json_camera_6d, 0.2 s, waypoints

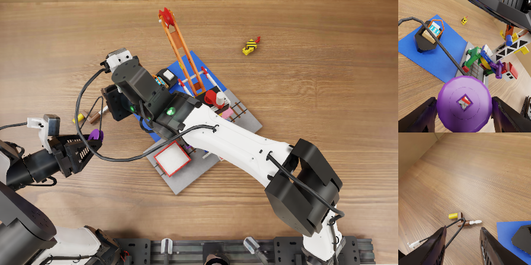R -199 -97 754, -68 -28 68, 71 -48 51, 32. L -249 21 769, 77 -42 48, 60 22 -77, 48. Camera 890, -1 -31 -95
{"right": {"position": [-0.199, -0.097, 0.754], "rotation": [-0.188, -0.830, -0.525, 0.713, -0.483, 0.508], "gripper": 0.032}, "left": {"position": [-0.249, 0.021, 0.769], "rotation": [-0.223, -0.880, -0.420, 0.599, 0.216, -0.771], "gripper": 0.048}}

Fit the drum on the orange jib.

{"right": {"position": [-0.206, -0.081, 0.755], "rotation": [-0.147, -0.934, -0.324, 0.675, -0.334, 0.657], "gripper": 0.032}, "left": {"position": [-0.249, 0.021, 0.768], "rotation": [-0.217, -0.878, -0.426, 0.603, 0.222, -0.766], "gripper": 0.005}}
